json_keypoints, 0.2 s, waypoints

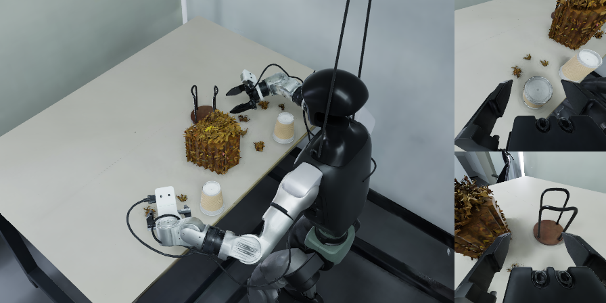R 436 -132 99, 62 70 -37, 74 -67 -3, 82. L 280 311 107, 62 -52 -59, -63 -78 2, 81. Camera -321 786 1145, 44 -52 -73, -76 -65 0
{"right": {"points": [362.3, -215.6, 143.1, 398.4, -97.6, 100.9, 474.1, -166.1, 97.6]}, "left": {"points": [206.2, 373.0, 178.1, 248.4, 272.0, 107.6, 312.0, 350.3, 105.8]}}

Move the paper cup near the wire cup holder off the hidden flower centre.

{"right": {"points": [362.2, -215.7, 143.0, 398.3, -97.6, 100.8, 474.0, -166.2, 97.4]}, "left": {"points": [206.6, 367.0, 149.2, 249.1, 267.3, 78.8, 310.5, 341.3, 76.6]}}
